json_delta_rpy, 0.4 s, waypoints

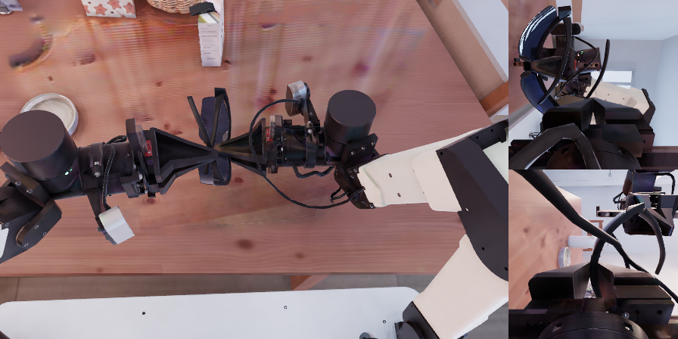R 263 -15 163, 2 100 -9, 1 9 100, 8. L 220 3 245, 13 -99 -2, 2 -2 100, 0. Camera -2 -2 725, 38 -10 -92, -5 -100 8

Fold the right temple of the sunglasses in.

{"right": {"position": {"x": -0.2, "y": 0.2, "z": 0.2}, "rotation": {"roll": -0.1, "pitch": 0.0, "yaw": 0.1}, "grip": 0.00}, "left": {"position": {"x": 22.6, "y": -3.4, "z": -14.3}, "rotation": {"roll": -0.9, "pitch": -1.1, "yaw": -0.4}}}
